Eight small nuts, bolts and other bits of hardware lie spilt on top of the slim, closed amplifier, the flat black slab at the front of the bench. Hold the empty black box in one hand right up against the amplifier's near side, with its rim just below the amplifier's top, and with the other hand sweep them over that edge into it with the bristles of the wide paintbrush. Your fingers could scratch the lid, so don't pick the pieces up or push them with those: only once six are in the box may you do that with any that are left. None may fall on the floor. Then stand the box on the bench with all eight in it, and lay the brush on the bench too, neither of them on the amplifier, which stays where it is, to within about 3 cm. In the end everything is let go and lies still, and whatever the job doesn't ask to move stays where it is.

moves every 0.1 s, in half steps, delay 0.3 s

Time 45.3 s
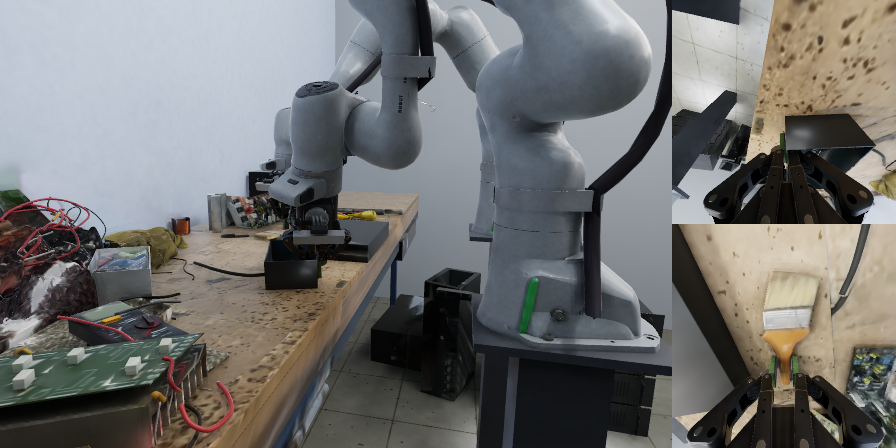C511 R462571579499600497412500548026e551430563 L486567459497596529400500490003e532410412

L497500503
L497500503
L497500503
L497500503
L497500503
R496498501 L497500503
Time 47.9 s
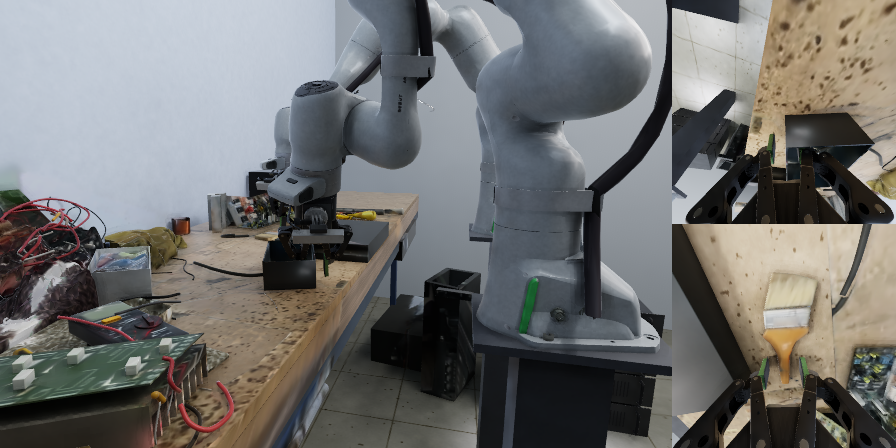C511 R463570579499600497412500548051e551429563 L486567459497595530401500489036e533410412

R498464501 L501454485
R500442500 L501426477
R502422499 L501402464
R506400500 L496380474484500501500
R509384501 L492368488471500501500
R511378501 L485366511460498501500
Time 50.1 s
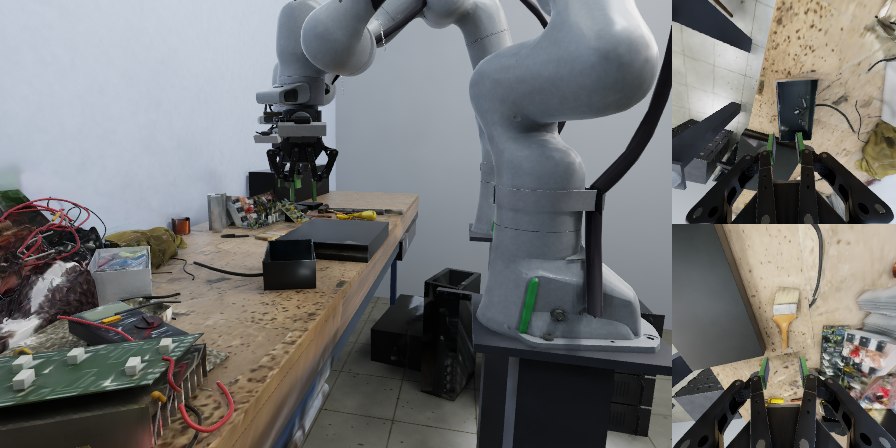C511 R463538579499600498412500548051e567416563 L480532470500600505401500490036e571405422

hold
hold
hold
hold
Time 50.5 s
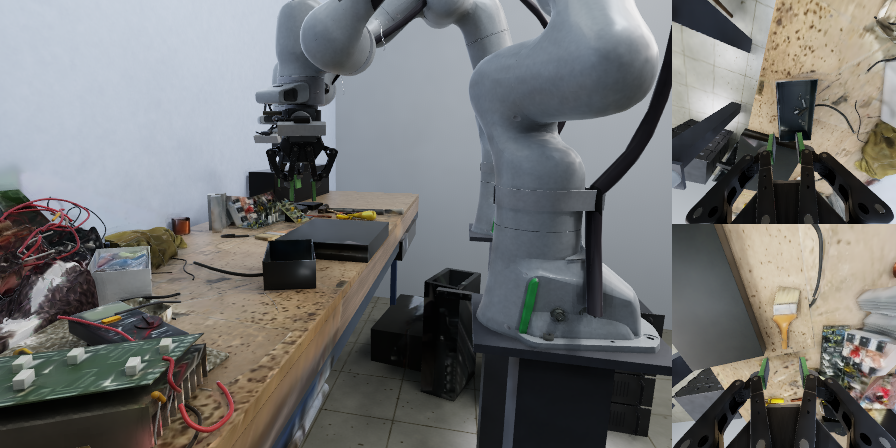C511 R463538579499600498412500548051e567416563 L479532470500600505401500490036e571405422

hold
hold
hold
hold
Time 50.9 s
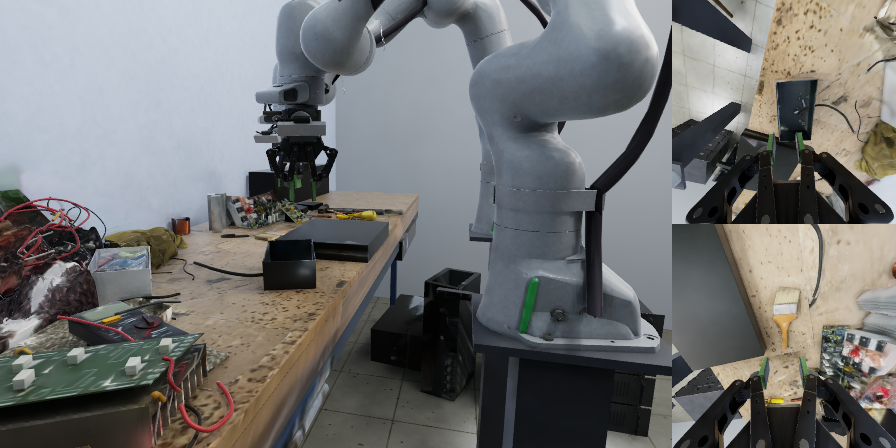C511 R463538579499600498412500548051e567416563 L479532470500600505401500490036e571405422

hold
hold
hold
hold
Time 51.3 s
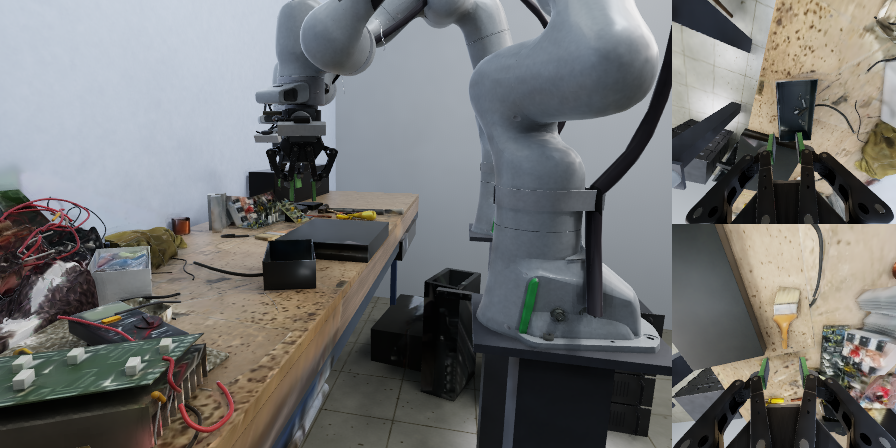C511 R463538579499600498412500548051e567416563 L479532470500600505401500490036e571405422

done
